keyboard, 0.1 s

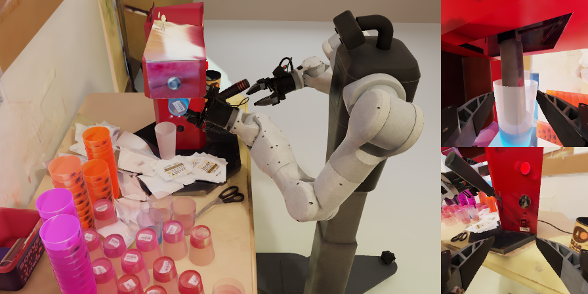R 125 811 1375, -91 25 -33, -34 1 94, 80. L -119 644 1106, -91 -37 16, -37 93 1, 67. Camera 965, 0 60 80, 100 0 0

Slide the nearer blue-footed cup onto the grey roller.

L> f1 x10
